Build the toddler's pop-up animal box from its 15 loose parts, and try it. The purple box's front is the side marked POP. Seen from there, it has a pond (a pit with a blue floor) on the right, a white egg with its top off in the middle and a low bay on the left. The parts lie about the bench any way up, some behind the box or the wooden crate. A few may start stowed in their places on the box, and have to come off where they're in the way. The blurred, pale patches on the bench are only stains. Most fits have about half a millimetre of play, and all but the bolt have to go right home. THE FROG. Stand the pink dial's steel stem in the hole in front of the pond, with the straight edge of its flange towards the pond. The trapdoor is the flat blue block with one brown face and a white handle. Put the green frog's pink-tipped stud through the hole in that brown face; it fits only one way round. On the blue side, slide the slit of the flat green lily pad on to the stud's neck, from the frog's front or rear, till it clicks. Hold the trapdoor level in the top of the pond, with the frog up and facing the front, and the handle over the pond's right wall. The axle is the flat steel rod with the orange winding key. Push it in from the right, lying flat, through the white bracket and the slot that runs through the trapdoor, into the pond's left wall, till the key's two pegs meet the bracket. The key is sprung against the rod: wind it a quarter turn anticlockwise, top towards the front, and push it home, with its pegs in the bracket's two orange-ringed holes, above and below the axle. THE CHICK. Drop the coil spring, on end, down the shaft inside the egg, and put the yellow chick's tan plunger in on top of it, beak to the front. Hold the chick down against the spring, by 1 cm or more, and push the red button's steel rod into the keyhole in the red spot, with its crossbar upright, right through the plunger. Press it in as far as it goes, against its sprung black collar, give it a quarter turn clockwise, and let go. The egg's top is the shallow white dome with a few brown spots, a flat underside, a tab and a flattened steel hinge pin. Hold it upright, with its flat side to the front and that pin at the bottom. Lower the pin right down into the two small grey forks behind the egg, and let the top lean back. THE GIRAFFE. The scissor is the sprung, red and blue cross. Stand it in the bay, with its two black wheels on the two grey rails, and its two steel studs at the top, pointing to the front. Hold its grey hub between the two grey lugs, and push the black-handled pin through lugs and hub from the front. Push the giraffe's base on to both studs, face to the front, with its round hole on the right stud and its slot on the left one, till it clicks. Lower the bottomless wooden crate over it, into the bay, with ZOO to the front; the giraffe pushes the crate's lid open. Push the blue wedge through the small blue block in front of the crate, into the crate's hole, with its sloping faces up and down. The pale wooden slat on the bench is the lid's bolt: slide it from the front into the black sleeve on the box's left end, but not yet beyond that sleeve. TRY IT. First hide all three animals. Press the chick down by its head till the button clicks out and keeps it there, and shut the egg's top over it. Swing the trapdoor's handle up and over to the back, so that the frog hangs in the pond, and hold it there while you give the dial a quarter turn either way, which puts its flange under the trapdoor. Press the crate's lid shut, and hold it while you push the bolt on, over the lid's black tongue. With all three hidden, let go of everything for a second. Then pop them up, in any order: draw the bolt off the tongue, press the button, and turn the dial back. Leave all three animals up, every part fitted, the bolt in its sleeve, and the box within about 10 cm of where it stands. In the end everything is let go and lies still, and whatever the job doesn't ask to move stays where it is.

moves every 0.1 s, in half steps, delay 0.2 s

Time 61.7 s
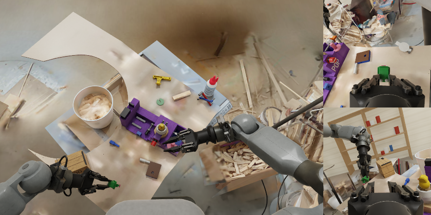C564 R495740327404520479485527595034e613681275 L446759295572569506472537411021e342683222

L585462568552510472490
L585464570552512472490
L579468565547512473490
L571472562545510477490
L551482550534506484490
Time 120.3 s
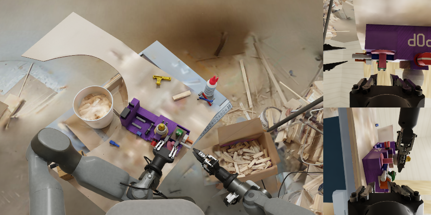C564 R527765331430522568490403521031e622681237 L509755345550523584414503551032e399698311

R512486483471492487500e487494436 L475464489477502491500
R511478473462486482500 L465428490475502487500
R510496451439478473500 L442424475451504484500
R508482451433472468500 L428382482446504480500
R482484442434470474500 L432378476446504478500
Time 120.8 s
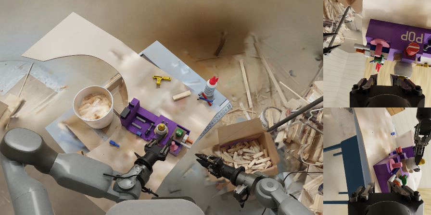C564 R531764324430553548473418550031e620682215 L500747342553540574416522549032e382685304

R457486435436472479500e516494623 L428380480448502476500
R421494437451478490500 L419394485446490476500
R395502434462484502500 L406410493442478477500
R390512423461488504500 L394432496436460477500
R388514419461488504500 L381450499430446478500
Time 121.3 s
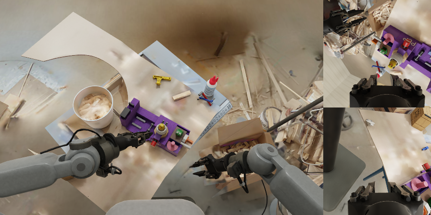C564 R524763311436576504452456575031e622681233 L482724335563561548423557527032e352669273

R387514417459486503500 L378460494428444478500
R386512419459486503500 L375462498428440478500
R394514424463488504500 L375466498426440477500
R400514424465490504500 L378466496426440477500
R426512441474492501500 L383490501435436472500
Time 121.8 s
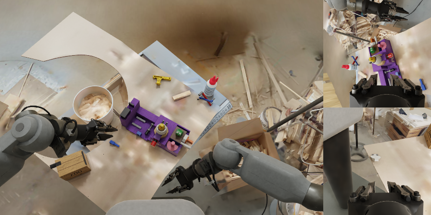C564 R494766290433568470446484583031e617682264 L450711330560576526446562443032e344671250

R450510458482492500500 L393514504446432466500
R476506481492496501500 L405558501454428459500
R493504493 L417586503465422456500
L426598498469424458500
L434594495473430459500
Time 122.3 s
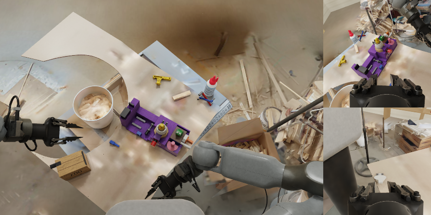C564 R480767280434561456442497582031e609685281 L423714331569567528513528405032e342680231

L454572495479450469500
L471552493484468482500
L490522497493486491500
L499510494
L502502498
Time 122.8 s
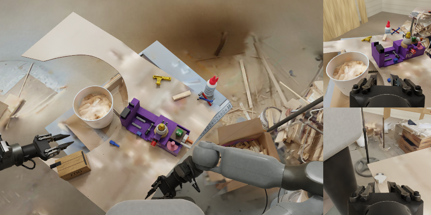C564 R480768280434561456442497582031e609686281 L409731332567555551560501420032e345687208

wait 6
R493510495500500500495
R487520490500498500495
R484528484
R478532481
R484522482
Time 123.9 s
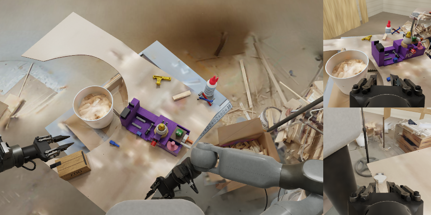C564 R478770279434561456442497582027e608687282 L409732331567555551560500420032e345688208

R489512487
R494506495500498500474
R500502498500498500474
R502502500500500500485
R502500500500500500490
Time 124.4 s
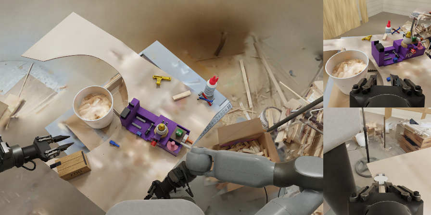C564 R475774276435561455441497581014e605689286 L409732331567555551560500420032e345688208

R502500500500500500490
R502500500500500500490
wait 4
R500488500
R500476500
R496452520505500494490
R491436539511498489490
R483432577522494482490
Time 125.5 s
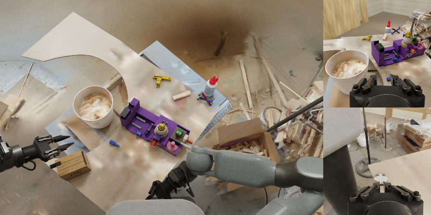C564 R476772276436561454441499581012e605687286 L409732331567555551560500420032e345688208

R481436600527494475490
R476436620531492471490
R476436624534490470490
R474436626534490470490
R474438624534490468490
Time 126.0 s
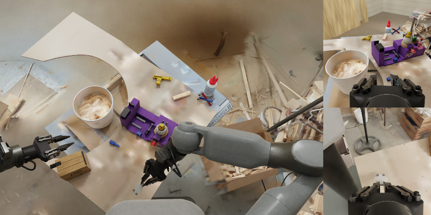C564 R475759294451579463439498579012e598676296 L409732331567555551560500420032e345688208

R480440625534490468490
R486438623532488467490
R502442621532488467490e394386512
R512442620532486467490e398386496
R526442622532484463490
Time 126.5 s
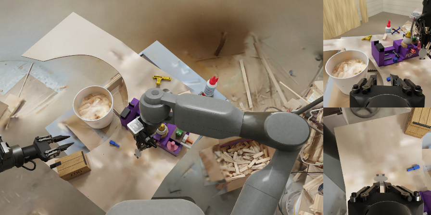C564 R472744329482598487430497572012e572653309 L409732331567555551560500420032e345688208

R526442624532484465490
R530448606527484471490
R536456591525484475490e444440476
R560478543515484490490e508448465
R580494501506484501490
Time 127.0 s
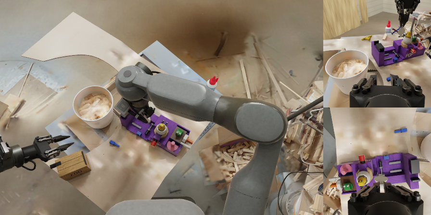C564 R480731358510599512420501560012e554635308 L409732331567555551560500420032e345688208

R583514477499488508490
R568526471497492512490
R539526478497496508490e543492475
R517518492e506482485
R506506499
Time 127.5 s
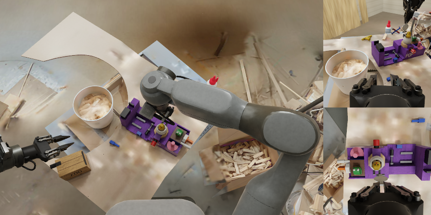C564 R496733358506598517413497550012e566630300 L409732331567555551560500420032e345688208

hold
hold
R496498500
R496498500
hold
hold
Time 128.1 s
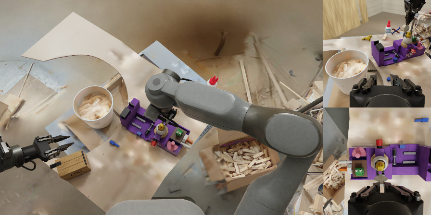C564 R498735357506598517413497550012e567628299 L409732331567555551560500420032e345688208

hold
R500500498
R502500498
hold
R502502500
Re491484491
Re489482491
R504502500
R498506500
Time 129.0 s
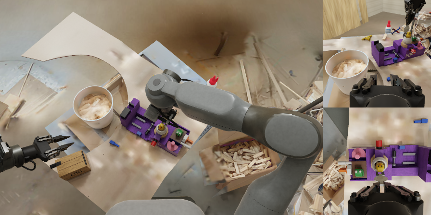C564 R498735357505598516413496550012e566627298 L409732331567555551560500420032e345688208

R498506500
R498508500
R500508500
R500510500
R500512500e488490497
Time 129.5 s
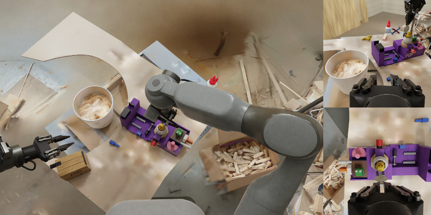C564 R498736357506598517413497550012e565627298 L409732331567555551560500420032e345688208

R500514500e488490497
R502510498
R500504500
hold
hold
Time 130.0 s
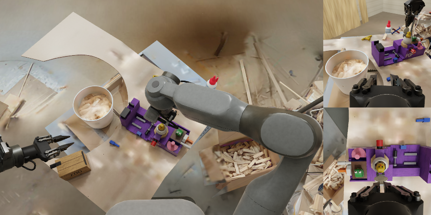C564 R498738357506598517413497550012e564626298 L409732331567555551560500420032e345688208

hold
R500502500498502504490
R502500502493502505490
R504500504487500509490
R503500506483500510490
R503502508483502512490
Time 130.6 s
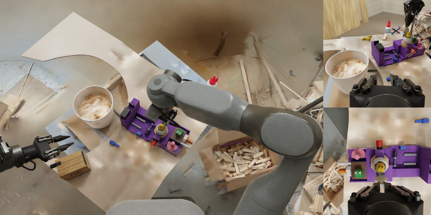C564 R498738357504599514413496550012e565627298 L409732331567555551560500420032e345688208

R503502510483502512490
R501502506489502509514
R500502504496502504511e496498500
R498500502500500502508e494492497
hold
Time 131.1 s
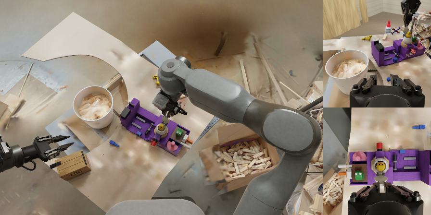C564 R499738358496600501414496551017e567631300 L409732331567555551560500420032e345688208

hold
hold
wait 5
R500500500500500500479
R500500498500500500479
R500500498500500500489
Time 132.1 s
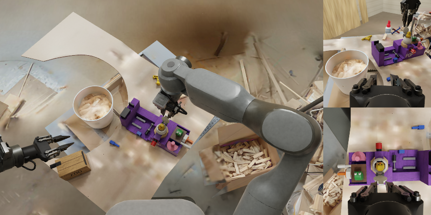C564 R499738359496600501414496551022e567631300 L409732331567555551560500420032e345688208

R500500498500500500490
R500500500500500500490
R500500500498500500490
hold
hold
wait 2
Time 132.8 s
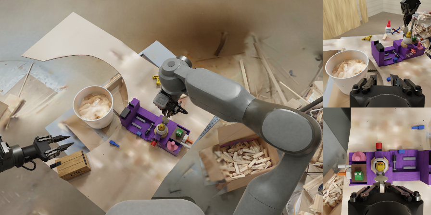C564 R499738359496600501414496551012e567631300 L409732331567555551560500420032e345688208

hold
R500500498
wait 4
R500502500498500502490
R502502502494500503490
R504502504487500507490
R503502506485500510490
R500500500500500500490
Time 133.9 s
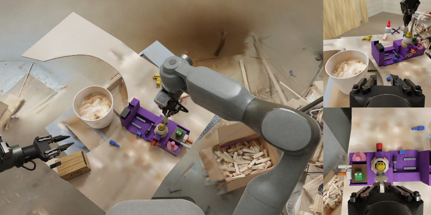C564 R499738359494600497414496551012e567631301 L409732331567555551560500420032e345688208

R500500500500500500490
hold
hold
hold
hold
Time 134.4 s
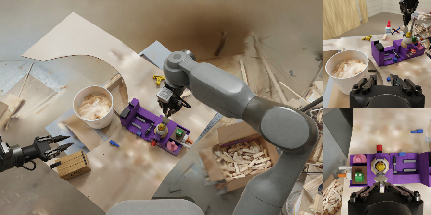C564 R499738359492599493414496550012e567633302 L409732331567555551560500420032e345688208

R500500500500500500514
R500500500500500500511
R500500500500500500508
hold
hold
hold
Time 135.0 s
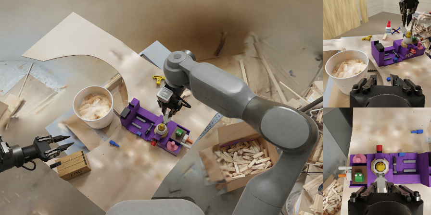C564 R499738359491599493414496550021e567634302 L409732331567555551560500420032e345688208

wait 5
R502492502
R502484502
R502468504
R501454506e488466483
R499458506e482462480
R505468509
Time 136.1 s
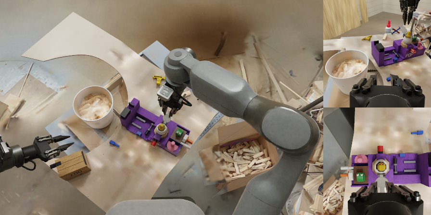C564 R500736359492599492414497550021e567633302 L409732331567555551560500420032e345688208

R511484507500506502513
R519496506497510508513
R541504509492520517509e538506484
R555508512487528525500e553514480
R572510518485534524500
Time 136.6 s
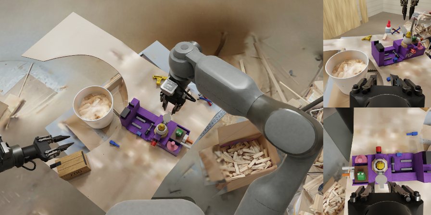C564 R501729359489599492415495553032e567629299 L409732331567555551560500420032e345688208

R571510516485536526500
R573514514485536528500
R573514514484536530500
R573516514482536530500
R571518516483536528500e555544476
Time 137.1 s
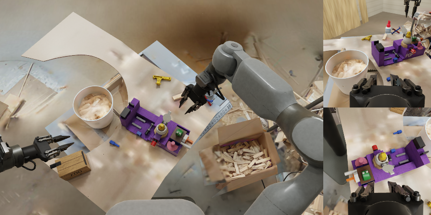C564 R516731363459590486438484577034e584637293 L409732331567555551560500420032e345688208

R566524520487538527500e549542473
R564532523489540527500
R560538525489542527500
R560542525489542525500
R556544520489542525500
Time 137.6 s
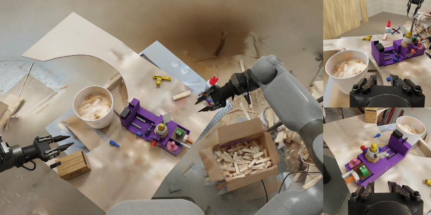C564 R529735367436576492467482593034e597648287 L409732331567555551560500420032e345688208

R556546518489542525500
R556550504490538521500
R557552496490536517500
R552552488490534515500
R550552486490532513500
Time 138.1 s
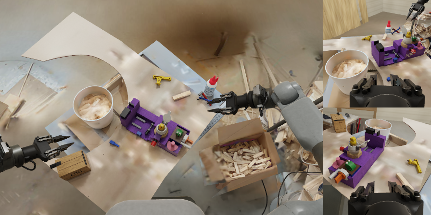C564 R544746373421559515509488599034e608660278 L409732331567555551560500420032e345688208

R538550498491532511500
R531548512493534509500
R515546528497532508500
R508546539497532506500
R501546544498532504500
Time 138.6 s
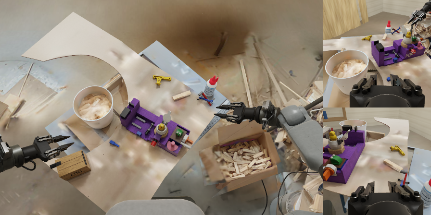C564 R553757375423552536539495592034e614667270 L409732331567555551560500420032e345688208

R497544546498530504500
R495542544498528504500
R495542542498528504500
R495532528498520504500e494518515
R492524515498512502500
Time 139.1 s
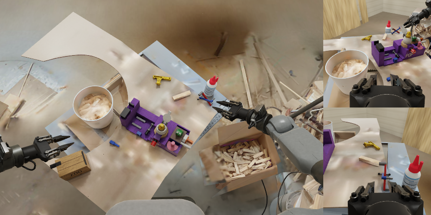C564 R556767388435549557565498576034e613670273 L409732331567555551560500420032e345688208

R497510510
R496506502
hold
hold
hold
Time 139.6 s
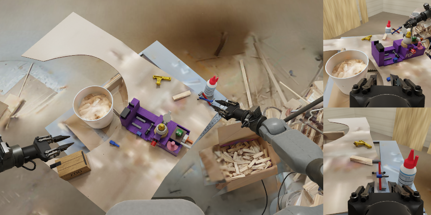C564 R555771391439549562571499570034e612673275 L409732331567555551560500420032e345688208

hold
R493508505500500500486
R487516511500498500486
R478524518500498500491
R473528521
R478522514
R485514508
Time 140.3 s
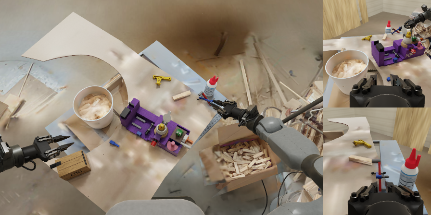C564 R552774394439549562571499571021e610674279 L409732331567555551560500420032e345688208

R493506505500500500480
R498502502502500500480
R500500500502500500489
hold
hold
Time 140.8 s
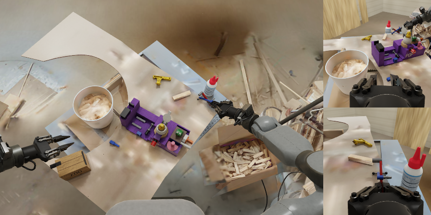C564 R549776396438548562571499571006e608675283 L409732331567555551560500420032e345688208

hold
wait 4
R502488500 L514508504498498502491
R500476500 L527516507496494504491
R486454500503494490496 L561532513491492507493
R472440499506486479496 L584544520489488511500
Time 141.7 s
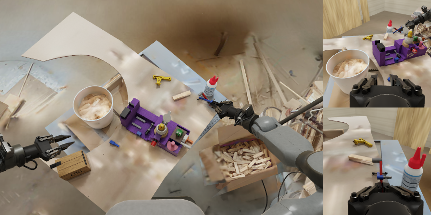C564 R549775396438549562570499571006e608674282 L411733333565556552562500422027e344687210

R437428501517472460496 L603552518486488513500
R411430500525460442496 L607556518484488514500
R384428497528450433496 L611558519484488514500
R378430494528446427496 L609560518484488514500
R376436490528442427496e426410548 L605562518484488516500
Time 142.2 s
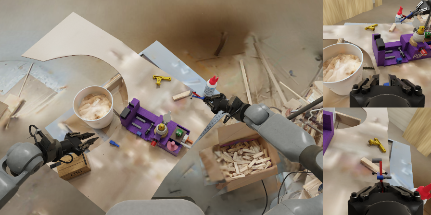C564 R537764395446563555547468582006e605661283 L432744341551567554573499432023e342681232

R377442488528440427496e410412550 L602560522484488516500
R383452481528432435496 L604556526486486515500
R388460473525424436496 L601556530486484515500
R407474469523422438496 L595552529486486513500e616474650
R409480466521418440496 L587548532488486513500e622474627
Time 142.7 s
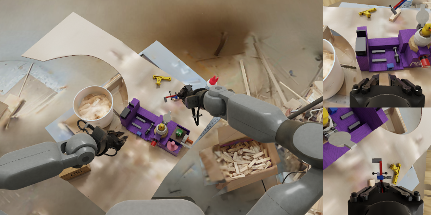C564 R509751391464579549469440574006e585640294 L459760347533581549582501443023e355673277

R417484466521418442496 L555534528495490511500
R415482466520416444496e406458511 L538522520497494506500
R417482468520414448496e420472509 L515512510498496504500
R413480468520414452496 L506502505e515484510
R432494464522414462496 Le508480503
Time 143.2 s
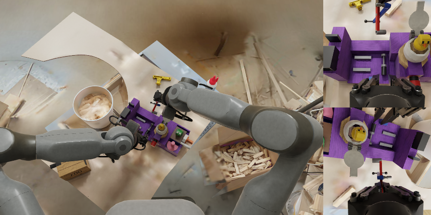C564 R487747382474588540407467512006e561625298 L476769352522587545587504450023e377671302

R443506455523410472496e501508506 L498498504
R474532443520412484496e557534513
R483544438516414500496
R502554446510436503496
R510552463506456503496 Le506482503
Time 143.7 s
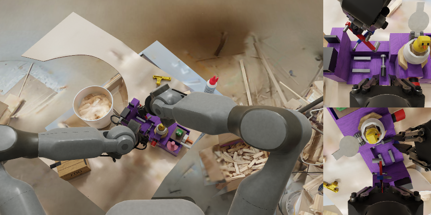C564 R472748370465587535427498432006e557625300 L476769352521587545587504451023e379668303

R506538481502476500496 Le508480503
R507526495500494500496
R502510502
R504506502
R502502502
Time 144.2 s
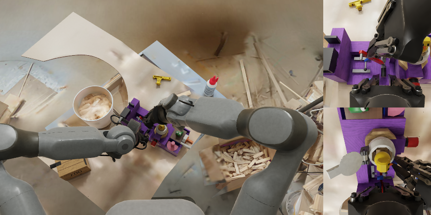C564 R472757363454585527450500414006e563631302 L476769353521587545587504451023e380667303

hold
hold
hold
hold
hold
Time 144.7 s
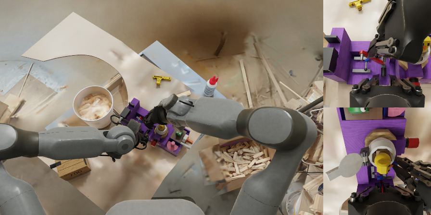C564 R472758363454585527450500414006e563631303 L476769352521587545587504451023e380666304

hold
L502508504
L503514508
L505524511
L505528511
L503524508
L501516506
L502508502500500500478
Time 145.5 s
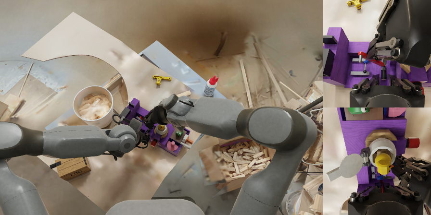C564 R472758363454585527449500414006e563631303 L477773355522587545587504451023e382668305

L500504500500500500478e506494503
L498504498500500500488e504492502
L498504498500500500489
L498502498500500500489
L498502498500500502489
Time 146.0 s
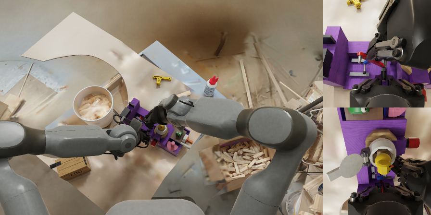C564 R472758363454585527449500414006e563631303 L478774356522587545587504451012e383668306

hold
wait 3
L496502496
L495502493
L493500489
L495500489
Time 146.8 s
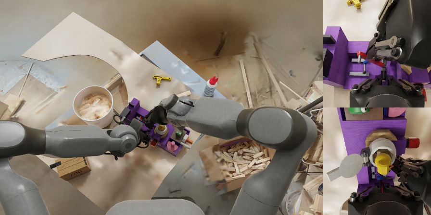C564 R472758363454585527449500414006e563631303 L478774355521587545587504451012e383668306

L495500491
L495500491
L495502491
L495502491
L495500491
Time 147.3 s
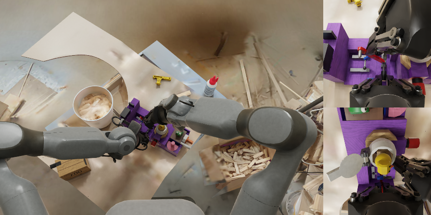C564 R472758363454585527449500414006e563631303 L476774353521587545587504451012e382667305

L493500489
L493500489
L495500491
L495500491
L495500491
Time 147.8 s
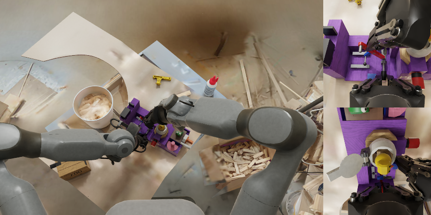C564 R472758363454585527449500414006e563631303 L475774351521587545587504451012e381667304

L495500491
L495500493
L495500491
L495500491
L495500491
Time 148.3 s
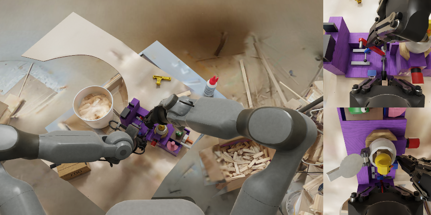C564 R472758363454585527449500414006e563631303 L474774349521587545587504451012e379667303

L495500491
L495500491
L497498494
L498496496
L498496496
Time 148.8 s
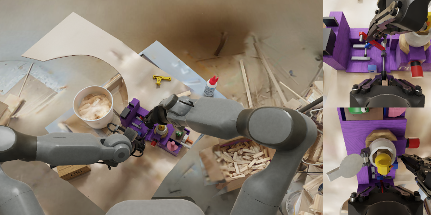C564 R472758363454585527449500414006e563631303 L473775347521587544587504451012e378667302

L500496500
L502494502
L502494504
L502494504
L502494504
L502494504
L502496504
L502498502
